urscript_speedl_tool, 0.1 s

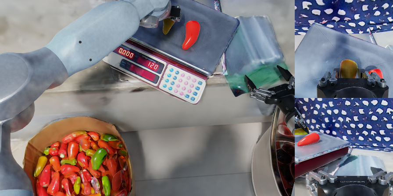R 337 824 439, -30 29 91, 95 1 32, 104. L 69 786 600, 24 85 46, 97 -16 -21, 43. Camera 1381, 0 92 39, 100 0 0

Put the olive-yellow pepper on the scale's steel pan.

speedl(in_tool([0.000, 0.000, 0.000, 0.00, 0.00, 0.00]), a=5) # right
rq_move(0) # right
speedl(in_tool([-0.003, -0.005, 0.030, 0.00, 0.00, 0.00]), a=5) # left
rq_move(167) # left
